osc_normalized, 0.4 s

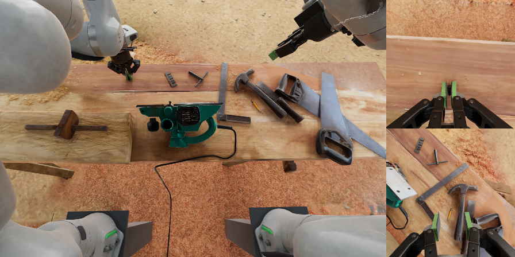R 512 -270 273, 30 33 -90, 73 -68 0, 45. L 626 263 13, -1 1 -100, 8 -100 -1, 10. Camera 68 5 694, 40 -3 -91, -2 -100 2

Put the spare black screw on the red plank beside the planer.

[0.000, 0.000, 0.000, 0.000, 0.000, 0.000, -0.02, 0.003, 0.000, -0.001, 0.000, 0.000, 0.000, 1.00]
